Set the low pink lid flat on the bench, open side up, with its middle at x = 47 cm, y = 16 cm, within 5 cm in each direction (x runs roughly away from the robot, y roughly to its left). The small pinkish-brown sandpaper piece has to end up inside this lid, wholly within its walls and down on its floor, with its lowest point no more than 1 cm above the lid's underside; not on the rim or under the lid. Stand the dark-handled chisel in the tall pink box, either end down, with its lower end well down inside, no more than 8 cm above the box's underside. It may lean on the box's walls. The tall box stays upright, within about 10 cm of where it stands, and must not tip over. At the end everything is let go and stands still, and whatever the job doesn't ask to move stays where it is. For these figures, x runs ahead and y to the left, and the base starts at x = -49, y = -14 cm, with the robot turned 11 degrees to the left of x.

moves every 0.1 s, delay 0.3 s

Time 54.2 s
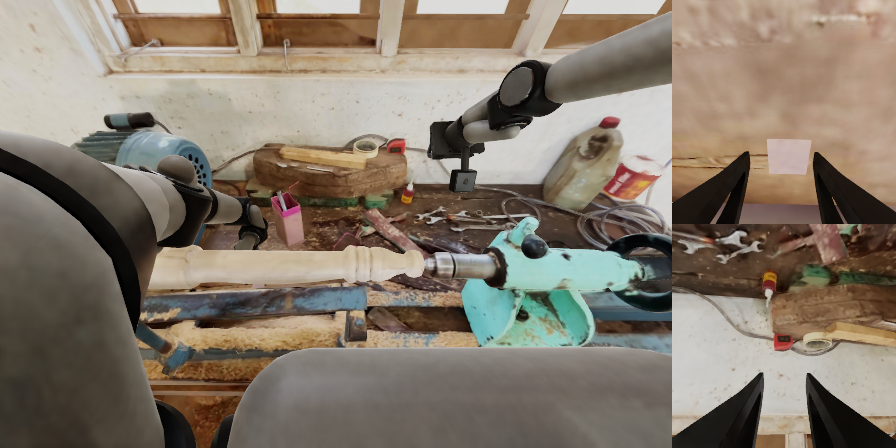C546 R561577383495576565400500492034e583494281 L446657345499599488600501497038e454545302

L502501500500500499494
L502501500500500499494
L501501500500500500504
hold
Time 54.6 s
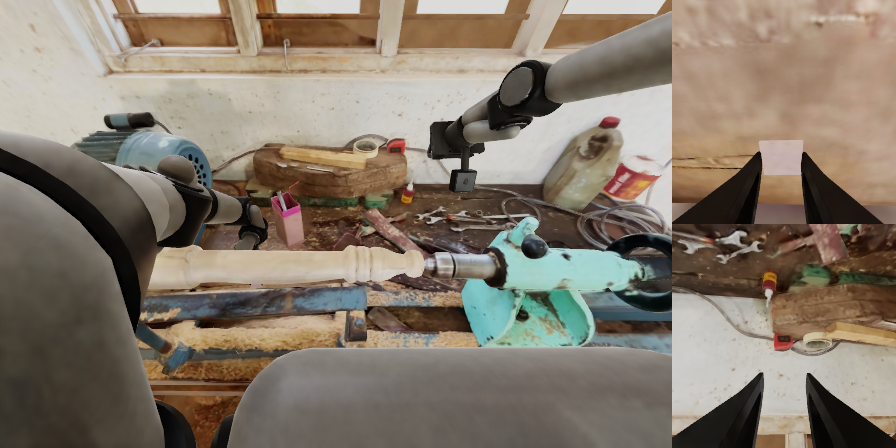C546 R561577383495576565400500492034e583494281 L447657345499599488600500497031e454545302

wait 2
L500496500
L500491500
L500477498500501500500
L495463500502502501500
L491447503505505501500
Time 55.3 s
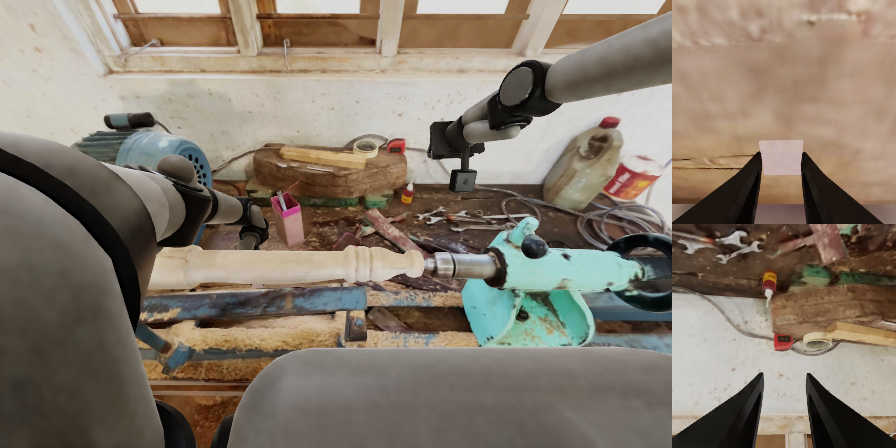C546 R561577383495576565400500492034e583494281 L449657344501599487600498496031e452542301

L491439503507508501500
L491433503508510501500
L491432503509512501500
L492433503511517500500
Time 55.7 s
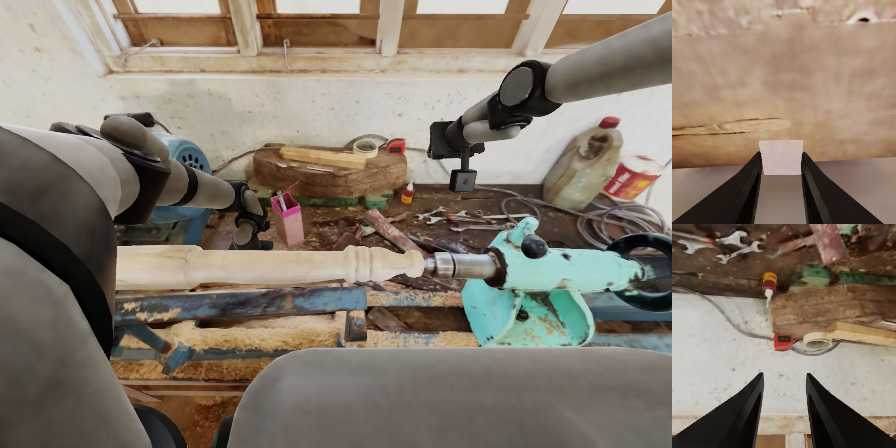C546 R561577383495576565400500492034e583494281 L450639344501600492599498488031e446528296

L494434503513520500500
L496441503515523500500
L497447503516526499500
L500460503515529499500
